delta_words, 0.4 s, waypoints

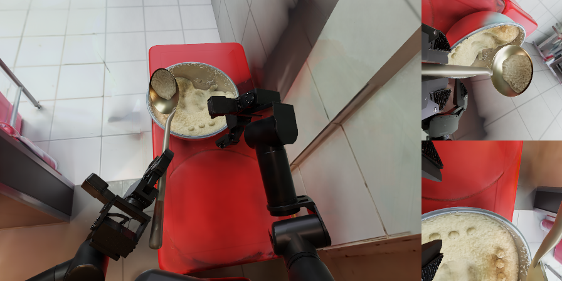R 71 760 428, -46 88 9, -18 -19 96, 80. L -74 683 296, 34 25 90, 53 -85 4, 20. Camera 931, 8 89 46, 100 -8 0

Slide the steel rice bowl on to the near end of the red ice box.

R left 38 down 67 away 5 tipaway 0 close 48 L right 0 tipaway 0 close 20
